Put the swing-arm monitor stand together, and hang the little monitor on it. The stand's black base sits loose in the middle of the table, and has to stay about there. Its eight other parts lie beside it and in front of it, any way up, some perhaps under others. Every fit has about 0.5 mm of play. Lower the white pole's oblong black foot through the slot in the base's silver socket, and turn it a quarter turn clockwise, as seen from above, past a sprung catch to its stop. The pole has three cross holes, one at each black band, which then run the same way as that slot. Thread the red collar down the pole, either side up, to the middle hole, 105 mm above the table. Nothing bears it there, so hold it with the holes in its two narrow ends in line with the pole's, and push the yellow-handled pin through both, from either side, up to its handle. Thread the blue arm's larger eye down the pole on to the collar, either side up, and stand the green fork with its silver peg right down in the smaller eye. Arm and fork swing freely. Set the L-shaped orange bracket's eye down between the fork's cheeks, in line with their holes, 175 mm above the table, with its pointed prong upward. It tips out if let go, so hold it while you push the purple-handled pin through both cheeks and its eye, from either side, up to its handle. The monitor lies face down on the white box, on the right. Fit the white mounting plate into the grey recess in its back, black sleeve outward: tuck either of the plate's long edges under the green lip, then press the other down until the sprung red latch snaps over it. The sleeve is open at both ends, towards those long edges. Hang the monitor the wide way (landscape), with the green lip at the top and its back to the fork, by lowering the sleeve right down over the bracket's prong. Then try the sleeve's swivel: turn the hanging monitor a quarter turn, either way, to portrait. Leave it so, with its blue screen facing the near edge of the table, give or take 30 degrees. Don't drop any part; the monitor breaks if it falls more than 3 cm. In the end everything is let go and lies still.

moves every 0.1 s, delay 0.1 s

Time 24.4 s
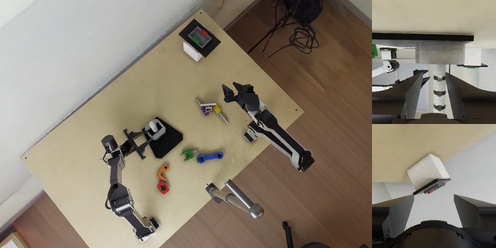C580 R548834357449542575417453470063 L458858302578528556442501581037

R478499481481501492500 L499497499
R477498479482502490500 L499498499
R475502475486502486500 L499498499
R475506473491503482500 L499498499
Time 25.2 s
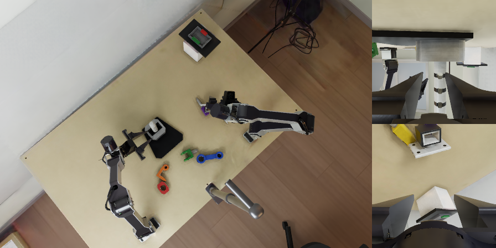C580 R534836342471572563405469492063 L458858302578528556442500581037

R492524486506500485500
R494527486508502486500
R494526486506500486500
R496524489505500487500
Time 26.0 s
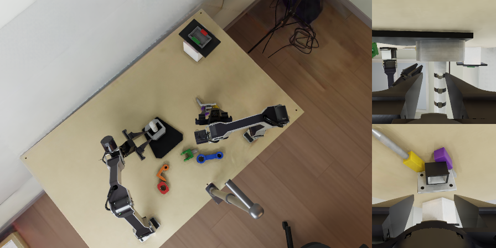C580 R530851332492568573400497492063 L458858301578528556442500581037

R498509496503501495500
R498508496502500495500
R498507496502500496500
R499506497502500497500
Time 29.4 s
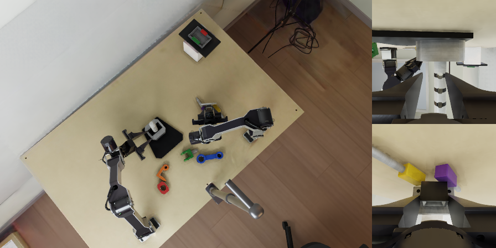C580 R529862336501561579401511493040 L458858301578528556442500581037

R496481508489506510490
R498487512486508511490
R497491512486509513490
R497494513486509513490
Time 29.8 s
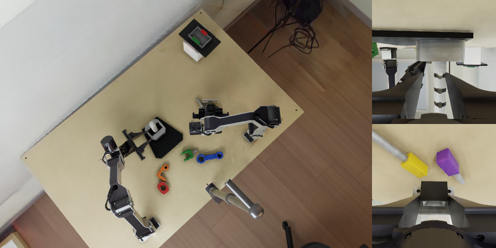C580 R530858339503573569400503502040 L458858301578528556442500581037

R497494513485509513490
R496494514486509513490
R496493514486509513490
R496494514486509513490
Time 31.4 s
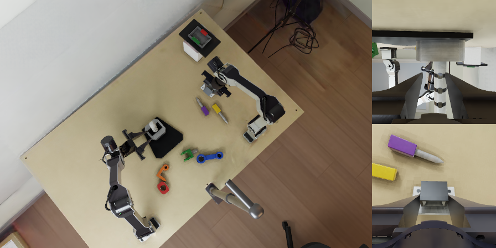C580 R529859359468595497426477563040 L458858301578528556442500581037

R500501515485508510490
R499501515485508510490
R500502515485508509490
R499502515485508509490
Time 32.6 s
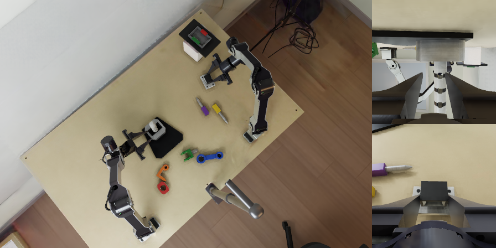C580 R529863373432566467457500590040 L458858301578528556442500581037

R498507502500500501490
R498506501
R499506500
R499505500
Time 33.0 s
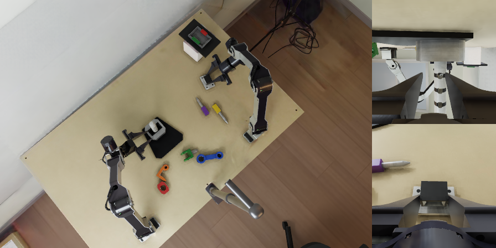C580 R529866374432565467457501590040 L458858301578528556442500581037

R499505500
R498503501
R499502501
hold
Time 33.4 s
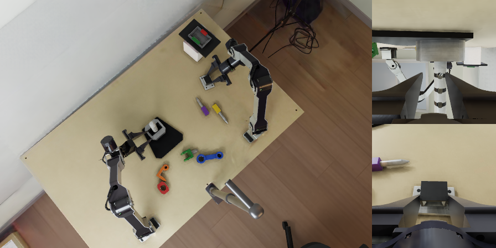C580 R528867374431564467457500590040 L458858301578528556442500581037

hold
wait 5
R500501500500500500514 L502500495498496500506
R500500500500500500511 L503499490496493500506
R500499499500500500509 L507497481495489502511
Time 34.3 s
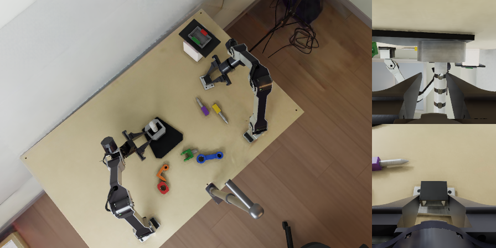C580 R528868374431564467457500590042 L458858301577529557440502580040

R500497499 L509495476493486502508
R500486500 L514492471492485502513
R499476500 L515491469492485503509
R500472497502494500500 L515490468493485503510
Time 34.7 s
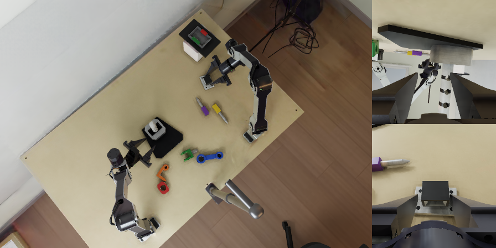C580 R528867373431564466457502590050 L460858292562539568423511563056

R501473494504488500500 L514489469493484503506
R501480490504484499500 L514490469493484503500
R500485488505482499500 L515490469493484503500
R500487488504482499494 L514491468492484503500
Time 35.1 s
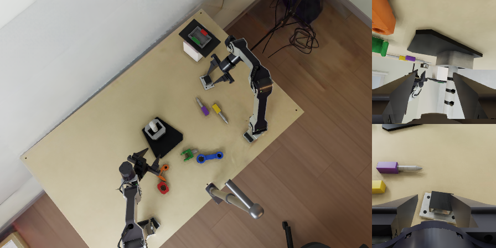C580 R530859370438567458442498582050 L464857280542551575410516540063

R501488488504482499494 L514490469493485502500
R501489488504482499495 L514489470494485502500
R501489487503482499500 L514490470493485502500
R501489487503481499500 L514491470493486502500
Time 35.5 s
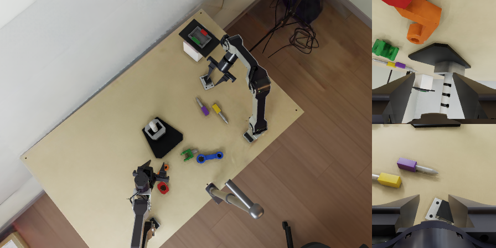C580 R531855365451571448423494564045 L468856268521563574402517514063

R501489487504481499500 L514491470493486502500
R501490487504482499500 L513491472494486502500
R501490487504482499500 L513493472494487502500
R501491487504481499500 L513498474493488502500
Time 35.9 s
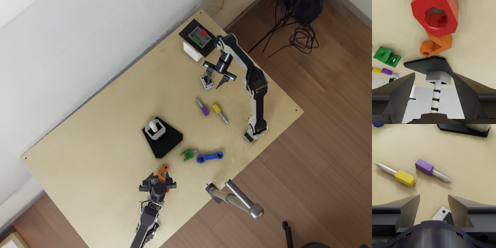C580 R532852360467574441409493542044 L472855256502573568402515487063

R501493487504481500500 L512501475493489502500
R501498486504481500500 L511506477493489503500
R502502486504482499500 L510510477492490504500
R502506486504482499500 L510512477492490504500
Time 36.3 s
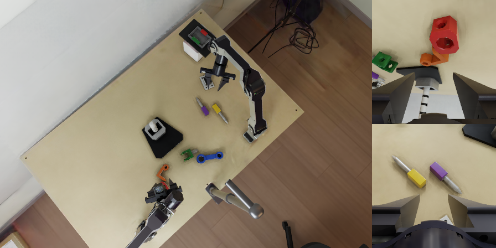C580 R533852355484578439402492516044 L475856246489579561406513467063

R503508486504481499500 L509513476492489504500
R503510485504481499500 L508512478492490504500
R502511486504481500500 L507512480492491505500
R502511486504481500500 L507510483493492504500
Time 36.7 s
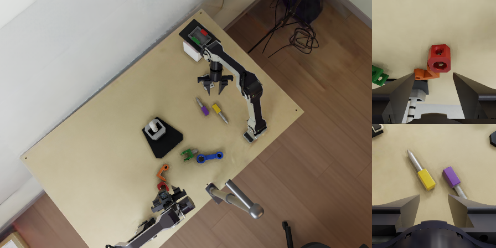C580 R535856350501581442401494489044 L478861237478584550414507450063

R502511486504482499500 L507510484494493503500
R502510486504482499500 L505507489496495502500
R502509488504483499500 L503505492497498502500
R501506491503488500500 L502502495
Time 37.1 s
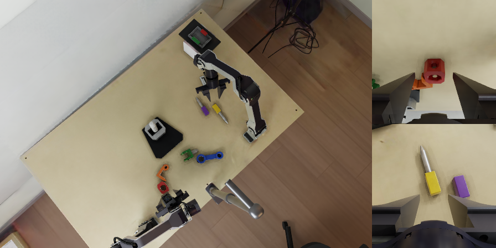C580 R536860345515584447406496467044 L480863232472586542419502442063

R501505493502491501500 L502501498
R501504494502491500500 L502500499
R501504493502491500500
R500502495501494501500
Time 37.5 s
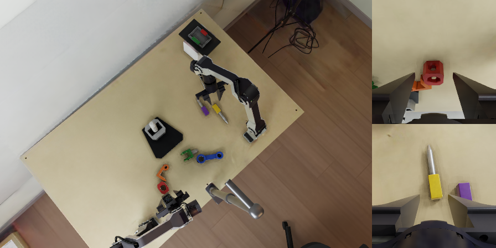C580 R537863342524585453412499452044 L480864231471586541419500441063

R501502496501494500500
R500503495502493500500
R499502495501494501500
R500501496501496501500
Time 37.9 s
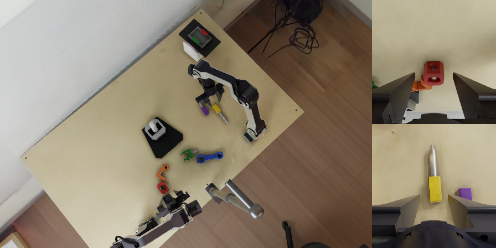C580 R537865341528586457417500445044 L480864231471586541419500442063

R500501498502496500500
R500500498501497500500
hold
hold
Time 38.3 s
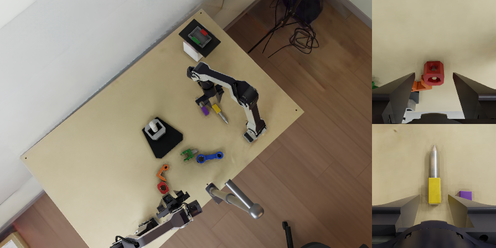C580 R537865340530586459419501441044 L480864231470586541419500442063

hold
R501501498
R502503496
R503504495
R502505495
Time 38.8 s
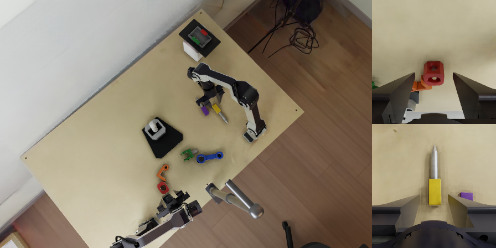C580 R538866339530586459419501441044 L480864231470586541419500442063

R502505495
R502505495
R502505496
R501506496
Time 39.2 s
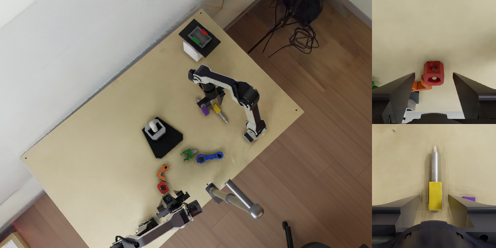C580 R539868338531586460420501441044 L480864231470586541419500442063

R501506496
R501506496
R501506497
R501506497
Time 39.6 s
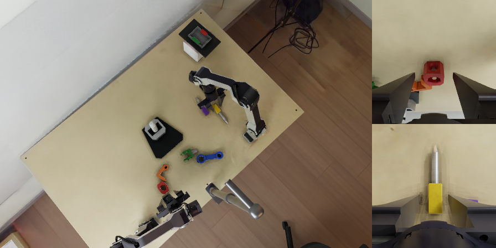C580 R540871337530586460420501440044 L480864231470586541419500442063

R500507497
R500508498
R500508498
R500508498
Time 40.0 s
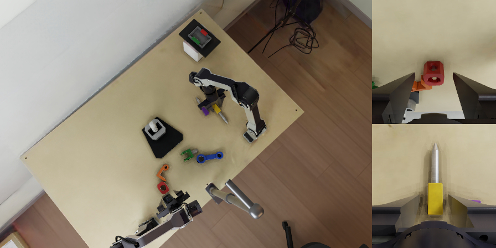C580 R540873337530587460420500440044 L480864231470586541419500442063

R500509498
R500500500500500500500
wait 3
R499497499 L495503507499499500500
R499494498499501500500 L490505513
R499495498 L488508515
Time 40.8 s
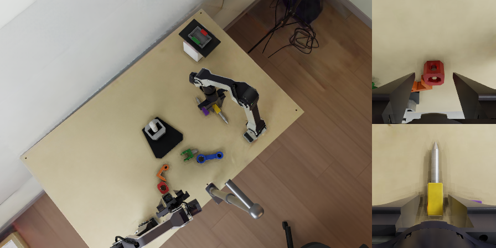C580 R540873337530587460420500440044 L480864232470587540418499442063

R499496499 L488509512
R499497499 L490509510501498500500
R499497499 L492507508
R499498499 L494507506
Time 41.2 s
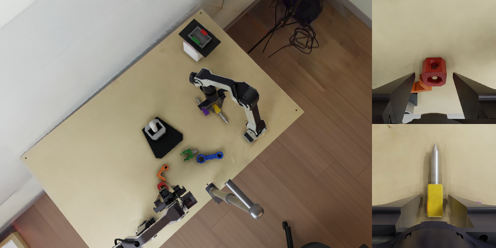C580 R540873336530586460420500440044 L477867237471587540419500441063

R499498499 L495507504
L495508503
L495507503
L495506502
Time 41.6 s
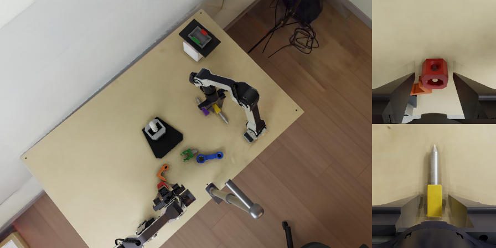C580 R540872336530586460419500441044 L476870238471587540420500441063

L496505502
R500500500500500500464 L497504501500500501463
R500500500500500500464 L498502501500500501463
R500500500500500500477 L498501501500500501477
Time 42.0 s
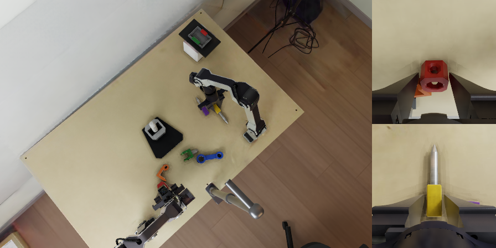C580 R540872336530586460419500441026 L475871239470587540420500440046

R500500500500500500487 L498501501500500501486
R500500501500500500487 L498500501500500501486
R500500500500500500487 L498500501500500501486
hold
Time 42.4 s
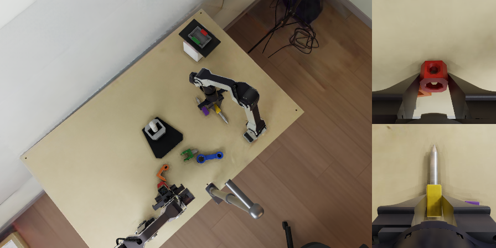C580 R540872336530587460419500441022 L475871239470587540420500441042

hold
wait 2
R500489500 L500490500
R499478500 L500480501
R492476501501504505490 L502468503498504498490
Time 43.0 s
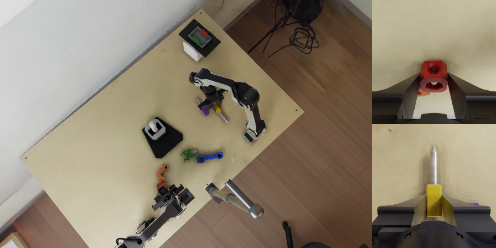C580 R540870336531586459419500441022 L474870239468587539420497441042

R486481501502508510490 L505460506497509496490
R491488501502506508490 L505469505499506495490
R489492502502508510490 L505468506498508495490
R484495500502512513490 L503465504494514496490
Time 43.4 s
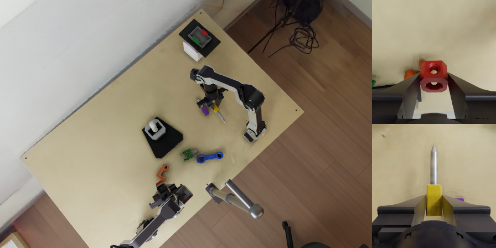C580 R536864335519589458415493447022 L474859240473589536414494450042

R490497501502508509490 L503472505498508495490
R490497500502508509490 L503470506498508495490
R485497500502511513490 L503465504494513496490
R490497501502507510490 L503471505498508496490
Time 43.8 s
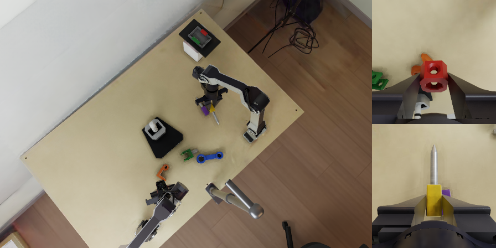C580 R531862335501591458411482459022 L474849240481593531406492466042

R491496501502508509490 L503470505498508495490
R485495500502511512490 L501466502494514496490
R490496501502507510490 L501472505498508496490
R490496501502507510490 L502471506498508496490
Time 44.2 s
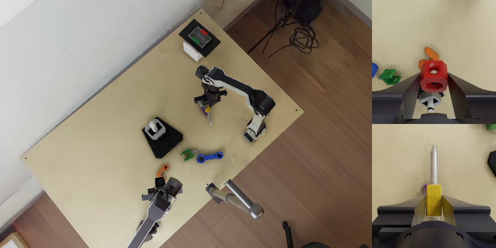C580 R526861335484590461410470469022 L474838242490595528402495481042

R485496501502511513490 L502468503494514497490
R490497500502508509490 L502474505497508497490
R491496500503508510490 L504475511498508496490
R485495501502511513490 L505472513495514496490
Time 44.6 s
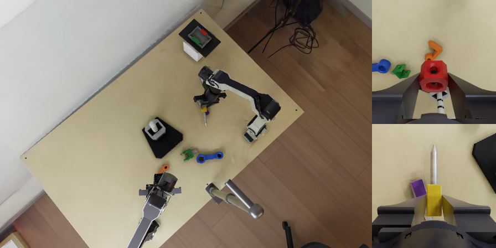C580 R522860335470588464411460478022 L475829243496597525400497494042

R483493500503511515490 L506471525497515495490
R485494500503510514490 L508477534499514495490
R489495499502507510490 L506486528499510496490
R491496499502507509490 L505491529500509496490
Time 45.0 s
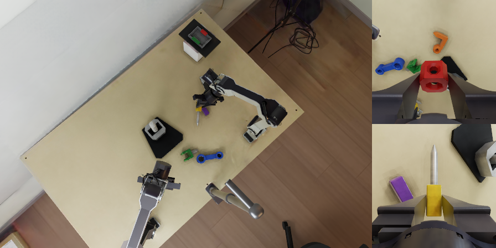C580 R515858335450582473416446491022 L477820250505598519401502516042

R488496499502508510490 L504493533501510496490
R488495498503507511490 L503493537502510495490
R488495498503507511490 L502495538503510495490
R489495499502508511490 L500497540504510496490
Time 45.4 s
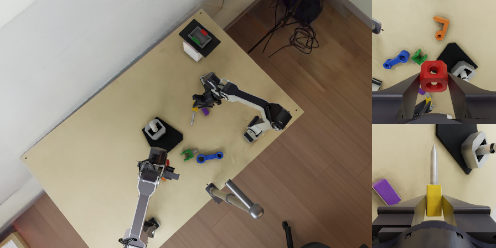C580 R511857335438576481423437499022 L478817261513597518405507531042

R489496499502507510490 L499497540504510496490
R489496500503508510490 L496499540505510496490
R488496500503508511490 L493500540505510496490
R489496499503508511490 L493501539505510496490
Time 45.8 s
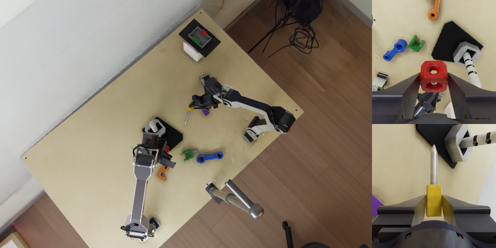C580 R505855335425565491434425507022 L476816278522595521413509548042

R489496499503508510490 L491502539506510496490
R489496499502508510490 L489504538507510497490
R489495500502507510490 L487504537507509497490
R488495499502509511490 L486504536507509497490
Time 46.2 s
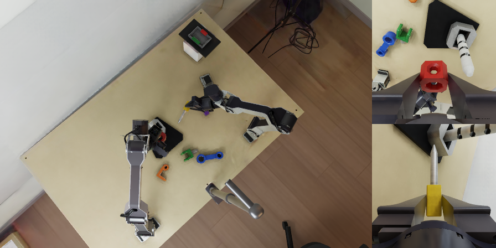C580 R501853335417556501445418512022 L473817290528593525420508560042

R487496499502510512490 L484505535508509497490
R491499497501506509490 L488504526506506498490
R491500498501507509490 L489504521505504499490
R489498500501510510490 L491502519506505499490
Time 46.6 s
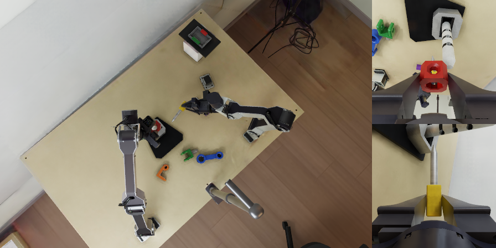C580 R496850335410542511459410516022 L467819302534590529428505569042

R492500498501507507490 L493500514505504499490
R493503498500506507490 L495500510503503499490
R491500500501508509490 L497499509503503499490
R490502497501506507490 L498499506502501499490
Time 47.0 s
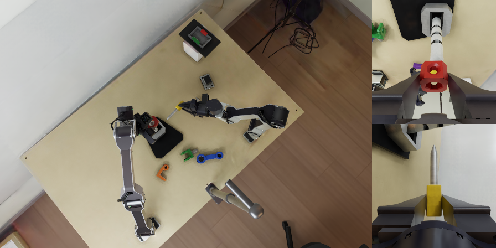C580 R492848335407530523474405519022 L464821308536588532433501574042

R491505495500504503490 L500498502
R493504496500503502490 L502496500
R495501498 L502496500
R495500498 L502496500
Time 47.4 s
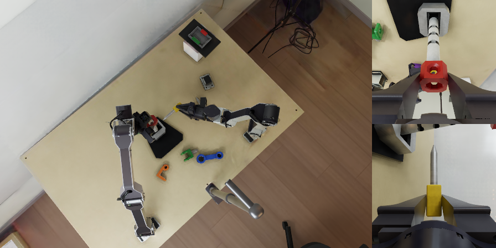C580 R489848333407524529481404519022 L463821309537587532433501574042

R494499497 L502496500
R492498496 L501496500
R494498498 L501497500
R497498500
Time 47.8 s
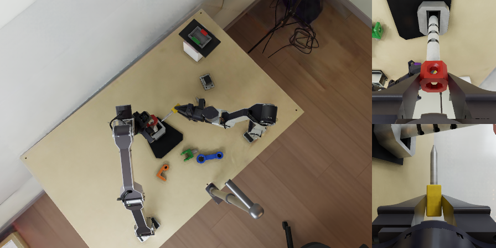C580 R487848332407523529482404519022 L463821309537587533433500575042

hold
hold
hold
hold
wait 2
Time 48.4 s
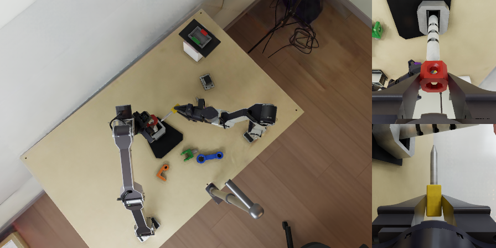C580 R487848332407523529482404519022 L463821309537587533433500575042

hold
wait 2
L500503499
L499506499500501500490
L499507499
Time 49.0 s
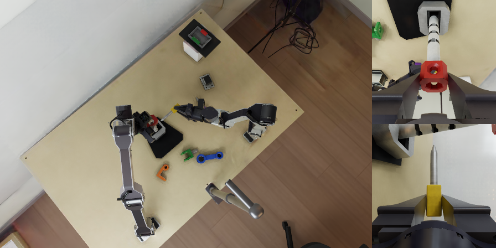C580 R487848332407523530482403519022 L463822309537587532434501575042

L500505499
L499504500
L499504500
L499505500
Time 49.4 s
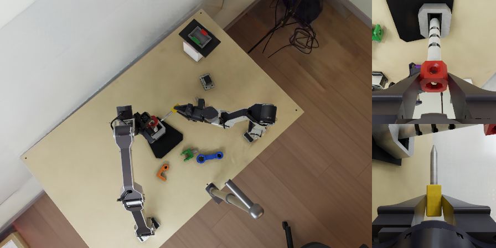C580 R487848332407523530482403519022 L463824309538587532434502575042

L499505499
L499506499
L499505500
L499503500
